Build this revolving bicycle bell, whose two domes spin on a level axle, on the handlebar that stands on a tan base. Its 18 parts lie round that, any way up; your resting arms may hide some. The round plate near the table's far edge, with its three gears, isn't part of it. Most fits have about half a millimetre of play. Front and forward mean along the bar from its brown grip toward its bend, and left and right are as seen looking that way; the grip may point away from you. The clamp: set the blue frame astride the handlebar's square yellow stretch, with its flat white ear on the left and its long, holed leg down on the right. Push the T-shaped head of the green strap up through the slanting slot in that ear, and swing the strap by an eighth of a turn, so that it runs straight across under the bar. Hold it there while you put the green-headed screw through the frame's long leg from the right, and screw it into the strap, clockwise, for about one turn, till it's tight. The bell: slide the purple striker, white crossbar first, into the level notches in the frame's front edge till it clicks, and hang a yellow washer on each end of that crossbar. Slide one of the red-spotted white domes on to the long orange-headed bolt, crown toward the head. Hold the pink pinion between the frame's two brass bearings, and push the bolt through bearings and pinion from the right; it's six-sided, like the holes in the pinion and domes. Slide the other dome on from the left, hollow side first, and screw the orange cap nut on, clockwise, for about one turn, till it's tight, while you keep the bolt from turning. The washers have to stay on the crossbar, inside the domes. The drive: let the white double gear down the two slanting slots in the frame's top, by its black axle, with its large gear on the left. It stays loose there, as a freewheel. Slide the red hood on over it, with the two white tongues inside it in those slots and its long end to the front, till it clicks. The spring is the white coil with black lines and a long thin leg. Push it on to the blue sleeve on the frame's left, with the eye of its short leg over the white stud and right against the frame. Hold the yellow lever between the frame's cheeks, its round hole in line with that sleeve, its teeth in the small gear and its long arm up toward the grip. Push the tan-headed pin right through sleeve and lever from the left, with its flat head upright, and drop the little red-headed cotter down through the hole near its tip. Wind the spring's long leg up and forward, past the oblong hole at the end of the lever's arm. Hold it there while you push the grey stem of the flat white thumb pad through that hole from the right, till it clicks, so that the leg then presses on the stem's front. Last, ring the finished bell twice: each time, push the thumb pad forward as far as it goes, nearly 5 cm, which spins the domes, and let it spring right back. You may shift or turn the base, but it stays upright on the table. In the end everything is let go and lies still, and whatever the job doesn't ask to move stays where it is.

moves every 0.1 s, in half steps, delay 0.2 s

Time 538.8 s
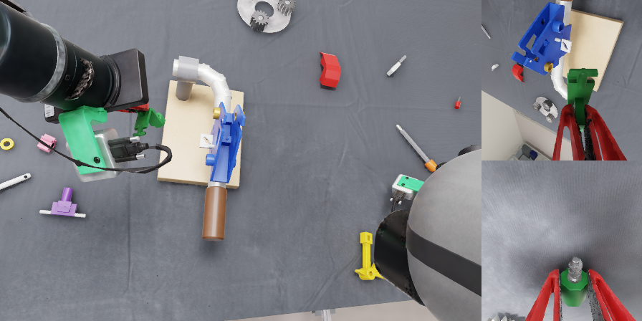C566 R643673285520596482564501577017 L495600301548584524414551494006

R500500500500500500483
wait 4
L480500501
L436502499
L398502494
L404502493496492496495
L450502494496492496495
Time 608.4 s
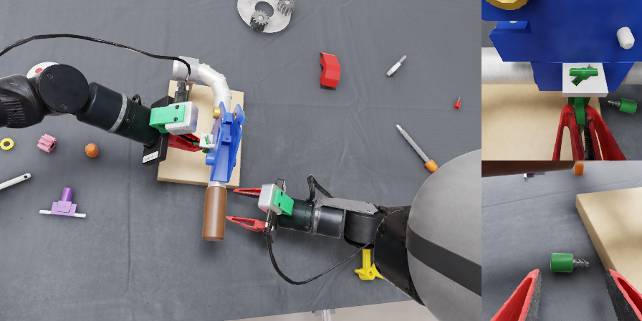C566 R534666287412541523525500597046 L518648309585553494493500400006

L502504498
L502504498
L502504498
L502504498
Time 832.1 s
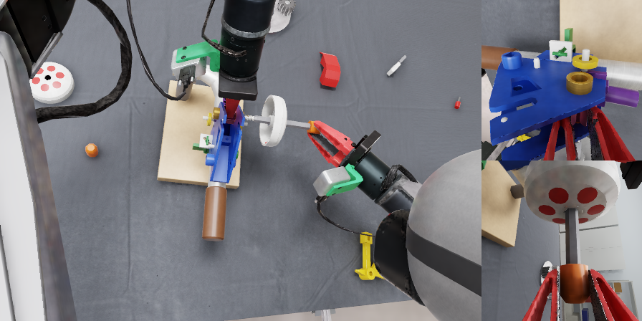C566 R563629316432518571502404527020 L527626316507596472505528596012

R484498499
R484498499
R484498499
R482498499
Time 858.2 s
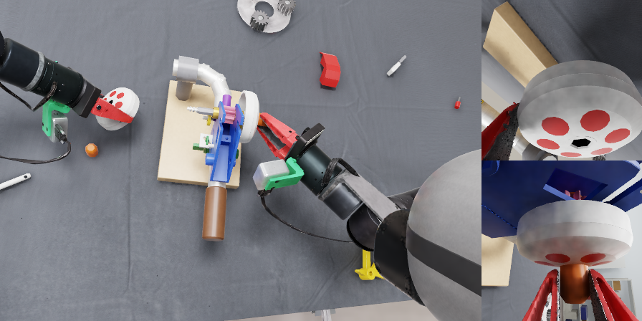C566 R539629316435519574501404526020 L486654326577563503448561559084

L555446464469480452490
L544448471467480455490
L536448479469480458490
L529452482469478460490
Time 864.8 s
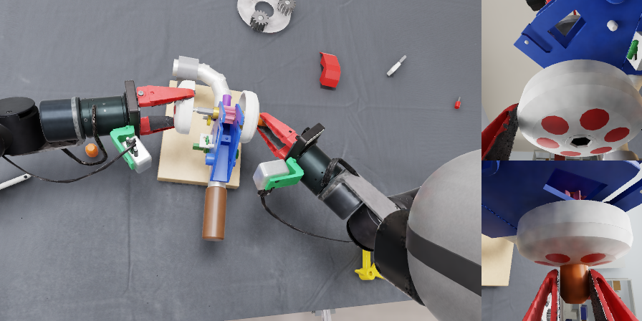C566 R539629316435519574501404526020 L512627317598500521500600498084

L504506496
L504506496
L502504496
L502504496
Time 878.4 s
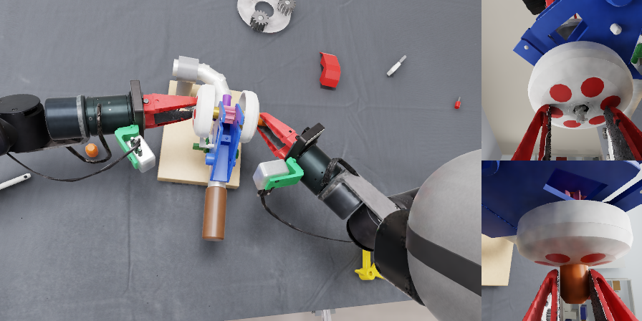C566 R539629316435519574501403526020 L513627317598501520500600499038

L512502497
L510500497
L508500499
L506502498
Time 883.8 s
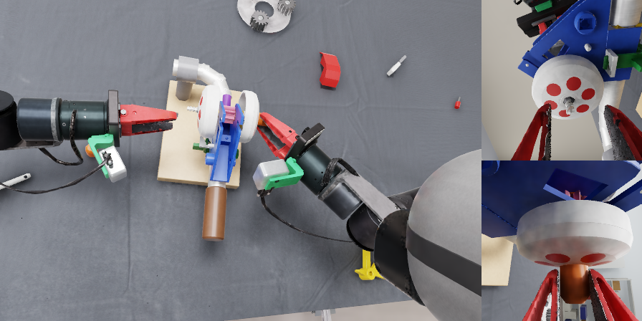C566 R539629316435519574501403526020 L506629309600507507492599510038

L520516447527534518500
L514522447529536520500
L506528448528538522500
L498536452530540526500
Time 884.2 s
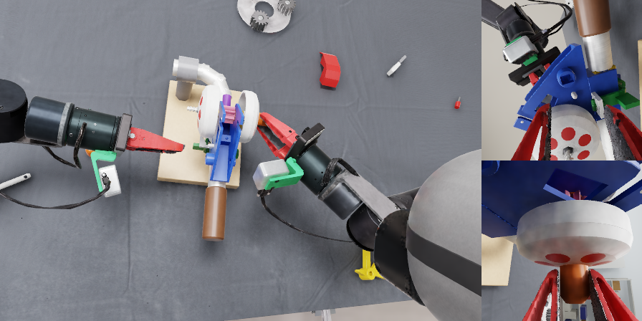C566 R539629316435519574501403526020 L508634298597522486483594531038

L489540459532540528500
L482544469532540530500
L474546478532538532500
L467546488534538533500
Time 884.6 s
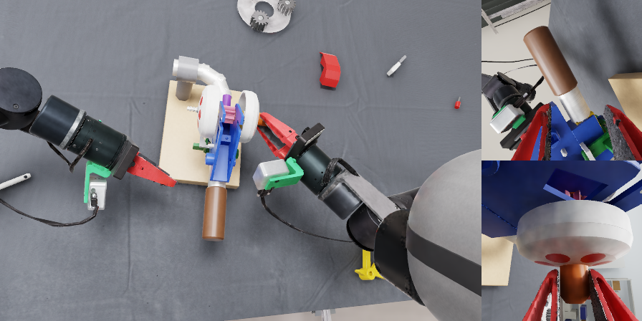C566 R539629316435519574501403526020 L505644290583546468477580556038

L460544499534536535500
L453542513533532537500
L452536525533530537500
L449530532534528535500
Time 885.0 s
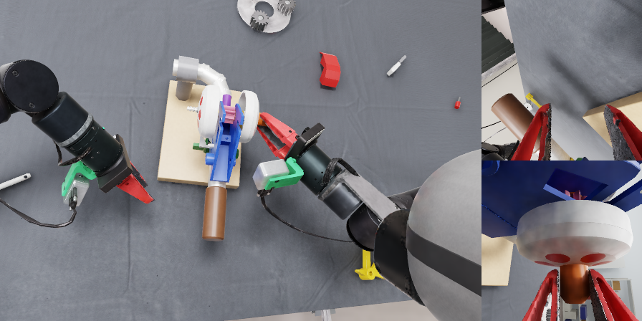C566 R539629316435519574501403526020 L495654289558573464475557578038

L451522540534526535500
L450516546532522534500
L454508551530518532500
L458502551528516528500
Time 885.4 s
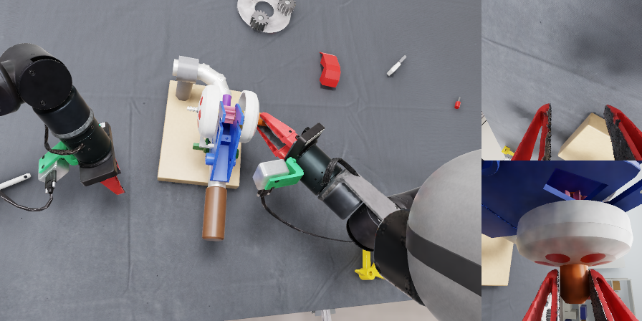C566 R539629316435519574501403526020 L482661296530592476479531593038

L464496549526514526500
L471492546522512524500
L477490542519510517500
L483490535517508513500
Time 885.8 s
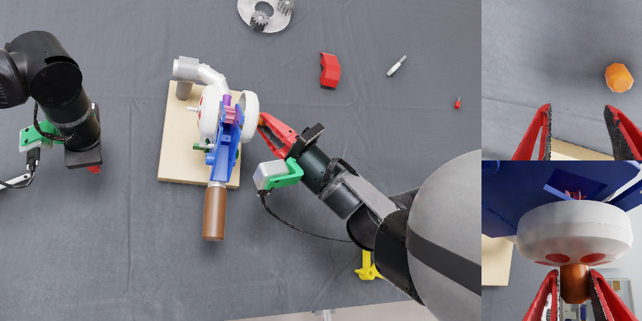C566 R539629316435519574501403526020 L473661306508599491483510598038

L490490525511506511500
L497492514508504507500
L503494508
L506498502
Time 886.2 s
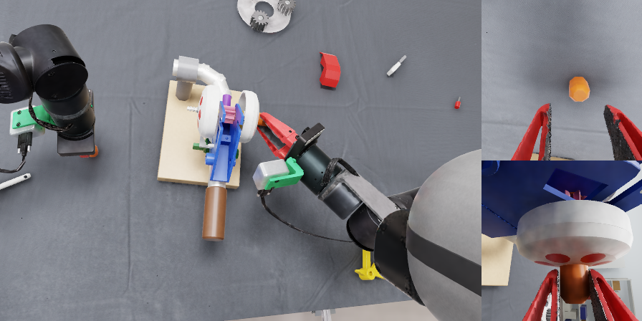C566 R539629316435519574501403526020 L469660312500600500486500599038

L506498502
L506498502
L506498502
L506498502
L504498502
hold
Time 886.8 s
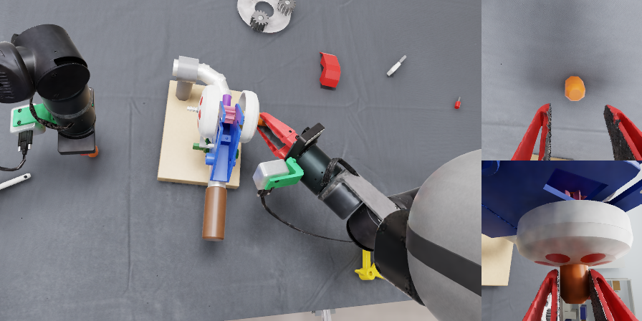C566 R539629316435519574501403526020 L469659312500600500486500599038

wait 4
L500510500
L500520498
L500526496498502500500
L500522494
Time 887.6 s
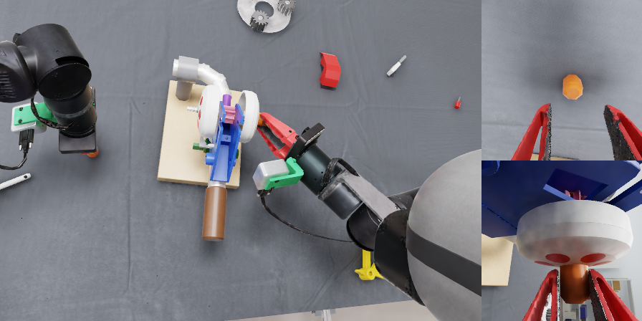C566 R539629316435519574501403526020 L470660312499600501487499599038

L500518498
L500520498
L500522498
L500522496
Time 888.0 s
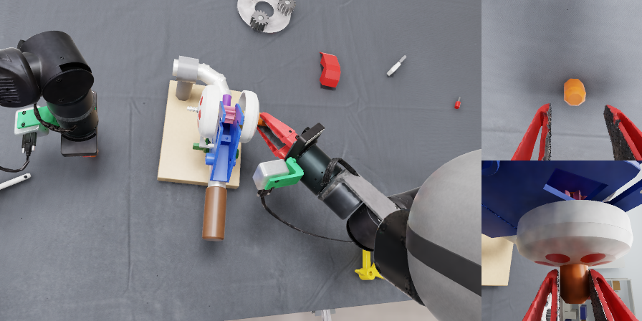C566 R539629316435519574501403526020 L470663312499600501487499599038

L500518496500502498500
L498518496
L496518496
L496516498
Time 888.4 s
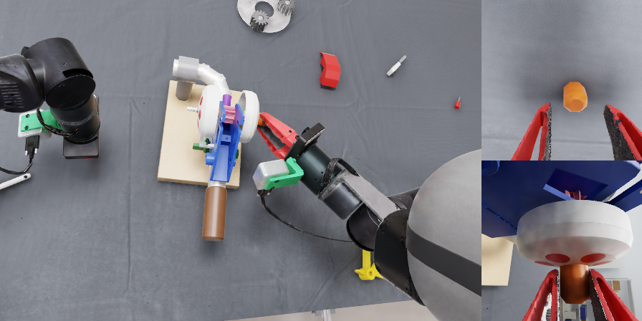C566 R539629316435519574501403526020 L470666312500600501489499599038

L498514496
L498514496
L500512496
L498512498
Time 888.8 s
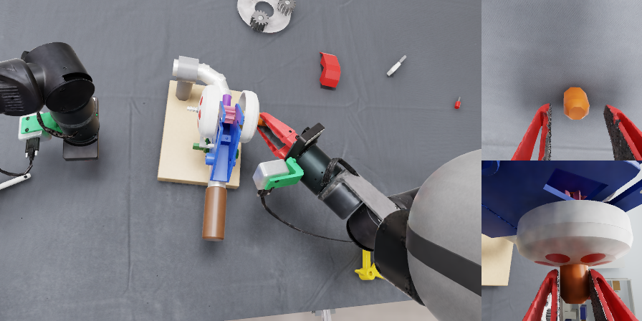C566 R539629316435519574501403526020 L470668312500600501488499599038

L500512498
L498512498
L500510496498502500500
L498510498
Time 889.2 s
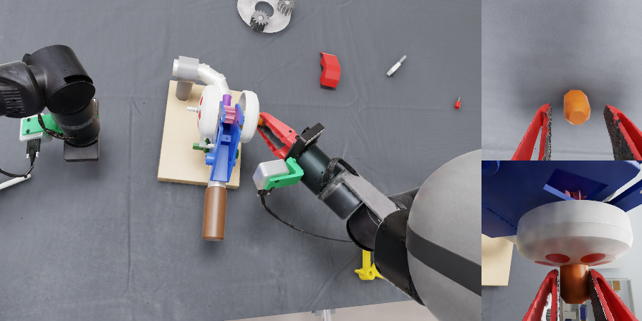C566 R539629316435519574501403526020 L470669312500600501488499599038

L500512498
L498512496
L498510496
L498510496
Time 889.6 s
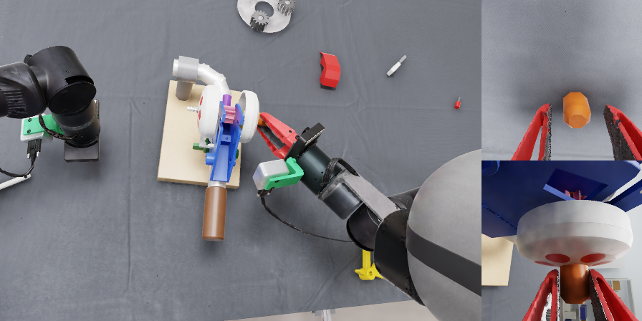C566 R539629316435519574501403526020 L470670312500600500489500599038

L498512498
L500512498
L500512496
L500508496
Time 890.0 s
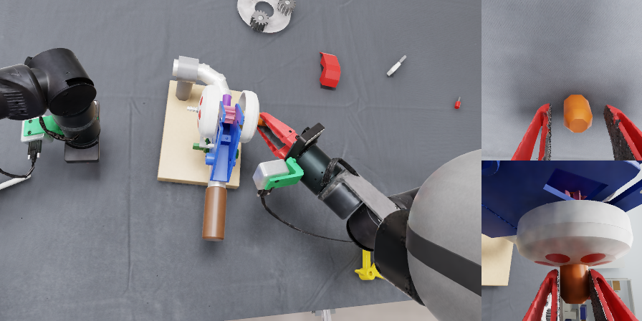C566 R539629316435519574501403526020 L470671312500600500489500599038

L498506496
L498506498
L498506498
L498504498
hold
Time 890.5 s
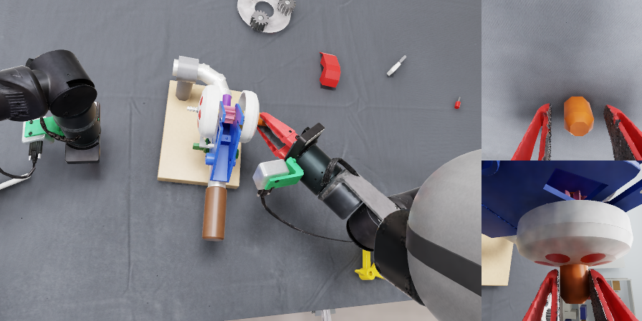C566 R539629316435519574501403526020 L470672312500600500489500599038

hold
hold
L500502498500500500462
L500500498500502500462
L500500500500502500477
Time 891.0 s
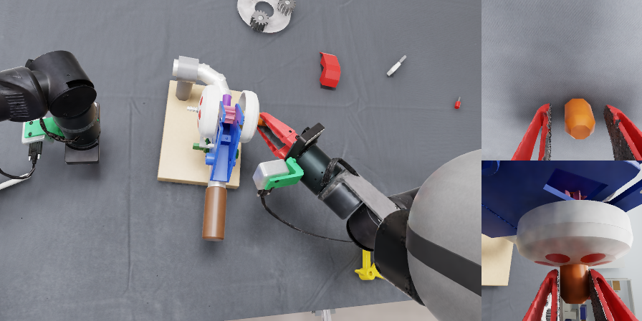C566 R539629316435519574501403526020 L470672312500600500489500599023

L500500500500500500481
L500500500500500500481
L500500500500500500481
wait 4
L500488500
L502476500500498498490
L502468500498498496490
L500462502
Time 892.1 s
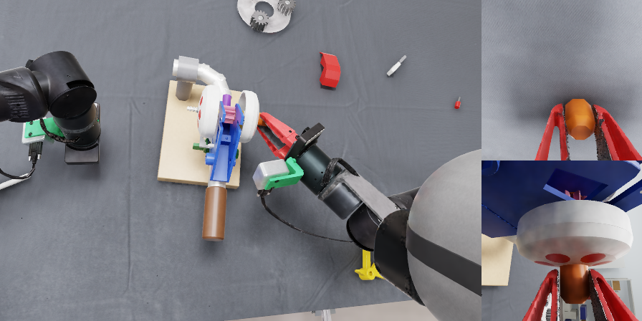C566 R539629316435519574501403526020 L470671312501600500490500600019

L498462502498498496490
L498470500
L502474502495494488490
L510472503492492475490
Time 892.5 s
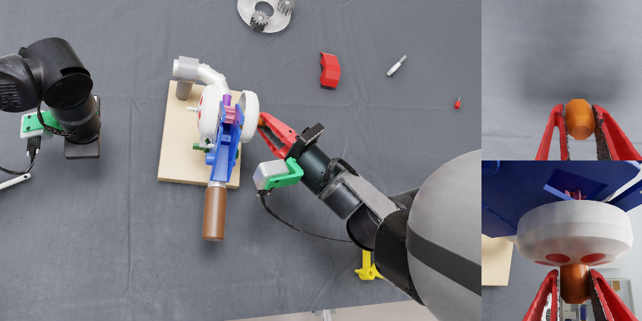C566 R539629316435519574501403526020 L471665312504600500489501599019

L505472508494490477490
L503472508492490479490
L514472505490490475490
L512474507494490477490
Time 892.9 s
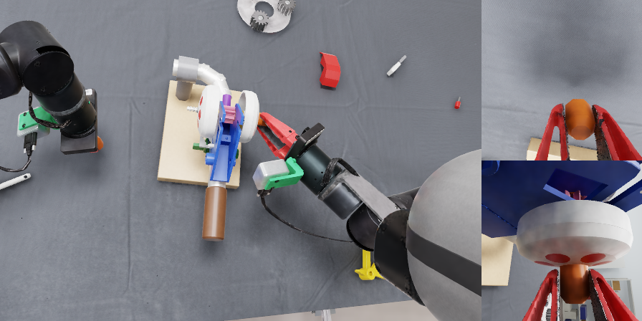C566 R539629316435519574501403526020 L474661312519598493486510599019

L512474507494492477490
L514474507490490475490
L514476507492490477490
L516476507492490475490
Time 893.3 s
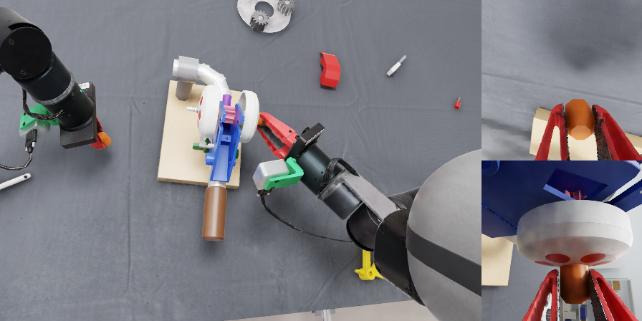C566 R539629316435519574501403526020 L477656312536592488483519597019

L520476503490490473490
L514480503492492479490
L516480503492492479490
L520478505490492475490
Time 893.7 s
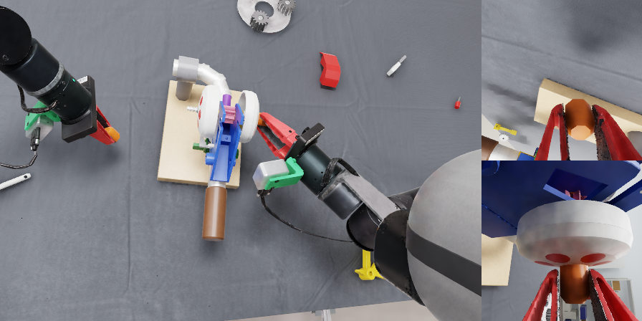C566 R539629316435519574501403526020 L481652313551585486481527594019

L518480505490492475490
L518480503490490475490
L522478504488490473490
L520482503490492477490
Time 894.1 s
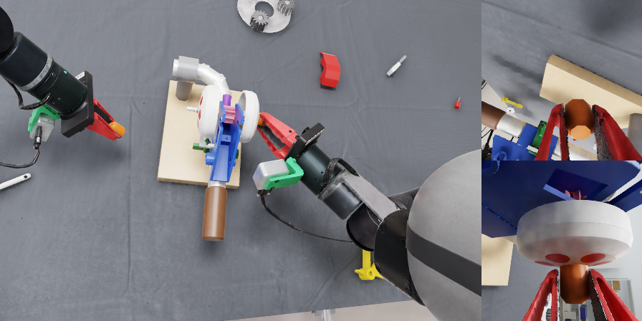C566 R539629316435519574501403526020 L484648313566574484481537591019

L520482503490494477490
L522476502488494473490
L518480501490492477490
L518480499490492477490
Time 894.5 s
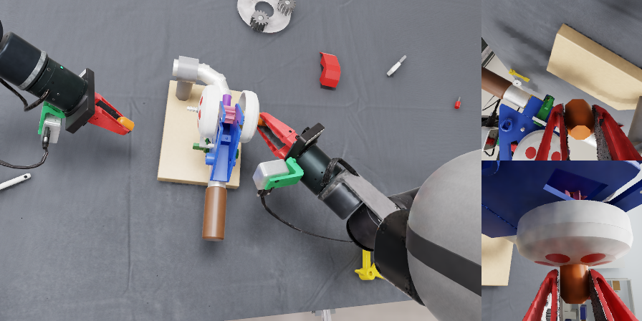C566 R539629316435519574501403526020 L488644315579560484483546587019

L520476501490492473490
L518480501490494477490
L520480501490494477490
L522476502490492473490
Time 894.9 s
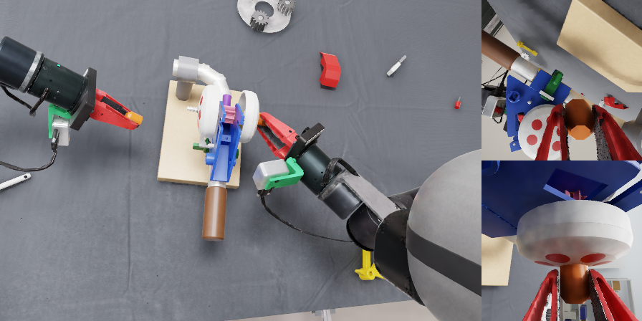C566 R539629316435519574501403526020 L491640315588546485487553583019

L518480501490494475490
L518482501490494475490
L522476504488492473490
L520480501490494475490
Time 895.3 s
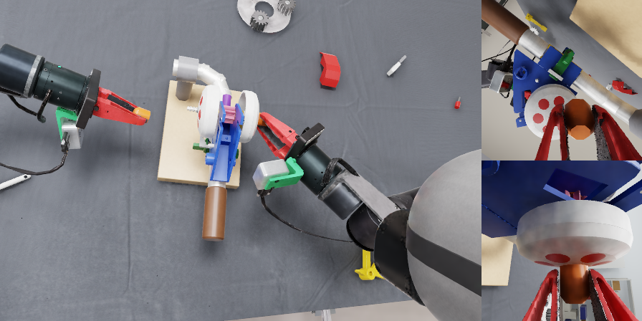C566 R539629316435519574501403526020 L495636316595529488492560580019

L520480501490494475490
L522478502488492473490
L520480501490494477490
L516488499495498486490
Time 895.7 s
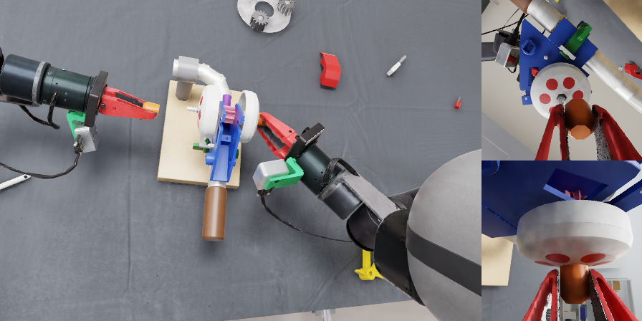C566 R539629316435519574501403526020 L499631316599511492499566575019

L512490501499498492490
L510492501498498494490
L508492499
L510494499498500496490
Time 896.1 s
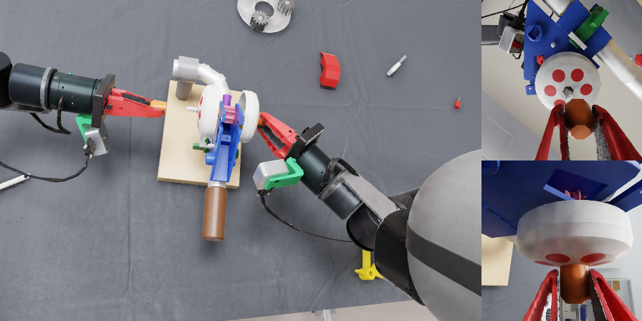C566 R539629316435519574501403526020 L501630316600504493502568573019

L508492501
L508494501498500494490
L508492501498498494490
L508494501
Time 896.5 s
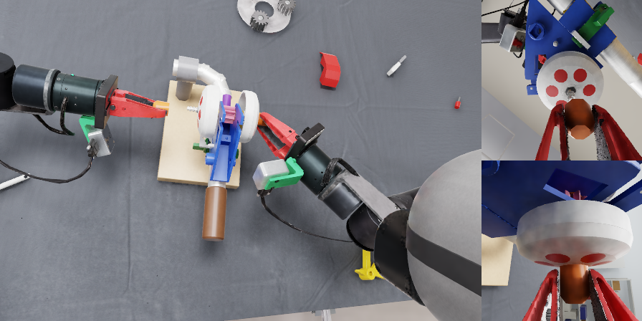C566 R539629316435519574501403526020 L502629316600503493503568573019

L506494500
L506494500498500496490
L506492500
L508494501
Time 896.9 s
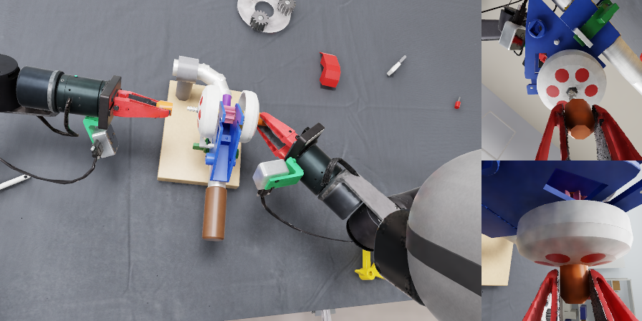C566 R539629316435519574501403526020 L503629316600501494504569572019

L508492501498500496490
L508492501
L508494501498498496490
L508494501
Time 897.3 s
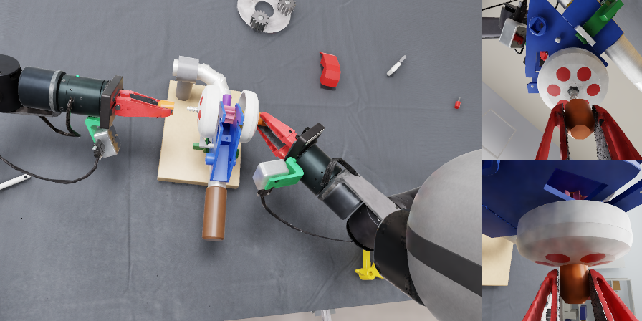C566 R539629316435519574501403526020 L504629316600500494505569572019

L506494498
L502494500
L502496500
L500496502
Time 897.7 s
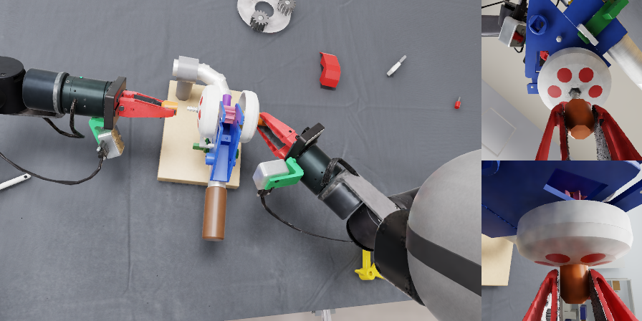C566 R539629316435519574501403526020 L505628316600499494505569572019

L500496502
hold
hold
hold
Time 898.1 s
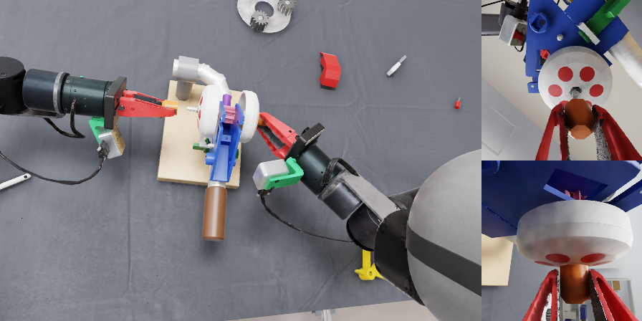C566 R539629316435519574501403526020 L505628316600499494505570572019

L502498500
L504498500
L506498500
L508498503
L508498503
L508498503
L508498501
